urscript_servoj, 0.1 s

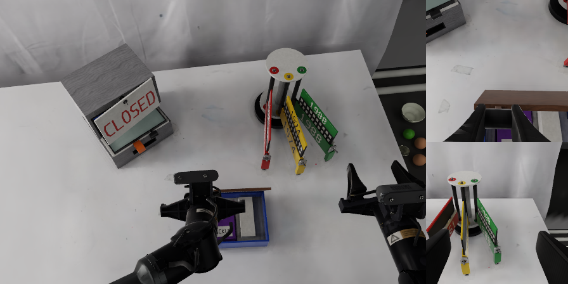R joints -1 35 -31 -1 17 1, 247 -307 310, 97 -4 -24, -4 -100 -1, 77. L joints -61 93 -70 41 54 -78, 279 13 199, 66 -6 -75, -8 -100 2, 22. Camera 3 7 944, 47 -3 -88, -11 -99 -2
servoj([-0.0154, 0.6096, -0.5455, -0.0149, 0.3009, 0.0143]) # right
rq_move(58) # right
servoj([-1.0653, 1.6183, -1.2162, 0.7129, 0.9369, -1.3672]) # left
rq_move(199) # left

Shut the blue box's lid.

rq_move(59) # right
servoj([-1.1329, 1.5887, -1.1435, 0.6193, 0.9638, -1.3897]) # left
rq_move(209) # left
